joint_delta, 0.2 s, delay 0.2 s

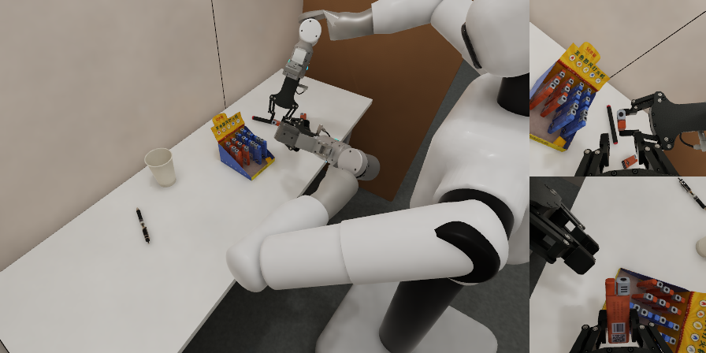R joints 112 28 -124 -65 57 -15 61, 509 -53 195, -4 61 -79, 88 40 26, 25. L joints -65 29 97 -123 -81 -55 74, 446 -8 223, 94 -24 -24, 4 -62 78, 29. Camera 64 535 750, 44 -51 -74, -77 -64 -1

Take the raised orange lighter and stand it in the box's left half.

R501500503499501500500475 L500501498499499501499501
